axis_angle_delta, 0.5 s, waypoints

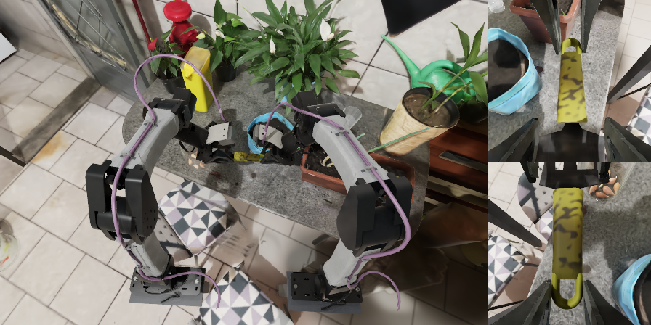R 341 -40 187, -3 63 -77, 100 -4 -7, 25. L 345 63 204, -3 -78 -62, -100 3 0, 51. Camera -15 14 832, 46 1 -89, 4 -100 1

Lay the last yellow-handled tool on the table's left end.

right position: 0.0 0.0 0.0; gripper: 1.2
left position: -0.2 -2.7 -1.8; rotation: -0.89 0.45 -0.02 0.6
